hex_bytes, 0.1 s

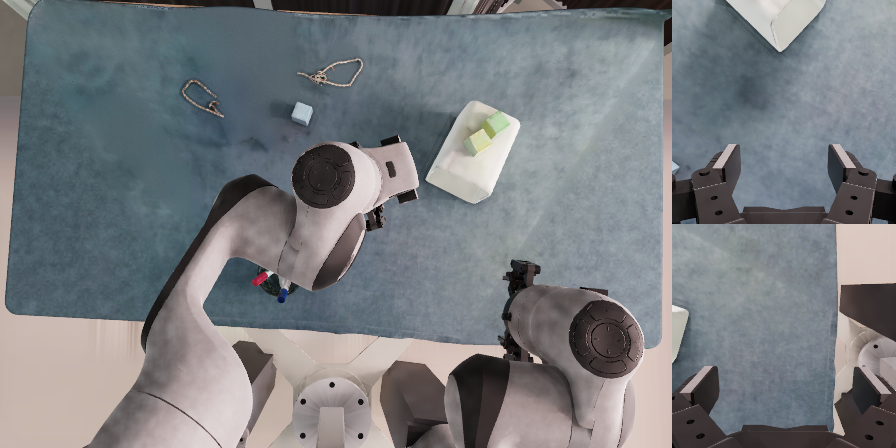R 262 846 -65, 3 100 1, -10 1 -99, 85. L 57 899 127, 22 97 10, 29 3 -96, 58. Camera 1170, 0 100 8, 100 0 0

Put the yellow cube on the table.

8008008008008008000038AB7E384880C8197C0515
